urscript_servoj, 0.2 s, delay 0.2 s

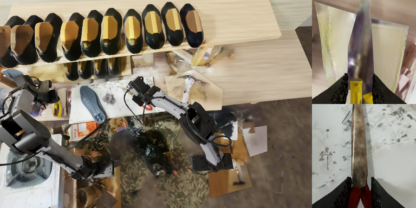R joints 43 129 95 -26 -4 -6, 384 69 20, 30 38 -88, 77 -63 -1, 27. L joints 32 122 90 -45 4 18, 392 543 29, 24 6 -97, 23 -97 0, 31. Camera 67 -20 878, 30 -2 -96, -6 -100 0
servoj([0.7550, 2.2583, 1.6511, -0.4614, -0.0778, -0.1115]) # right
rq_move(182) # right
servoj([0.5651, 2.1289, 1.5753, -0.7773, 0.0755, 0.3109]) # left
rq_move(172) # left

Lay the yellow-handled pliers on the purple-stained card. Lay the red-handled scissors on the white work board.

servoj([0.7561, 2.2621, 1.6420, -0.4366, -0.0756, -0.1080]) # right
rq_move(255) # right
servoj([0.5660, 2.1295, 1.5753, -0.7773, 0.0756, 0.3125]) # left
rq_move(255) # left
